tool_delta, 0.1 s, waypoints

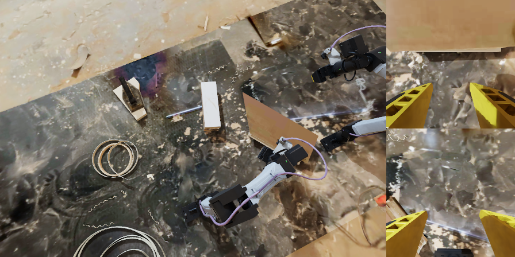R 625 839 514, -15 94 30, 89 0 45, 89. L 362 908 118, 20 93 29, 85 -3 -52, 64. Camera 1023, 0 96 27, 100 0 0

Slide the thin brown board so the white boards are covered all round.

R501500499500499500499 L474493471504498498499
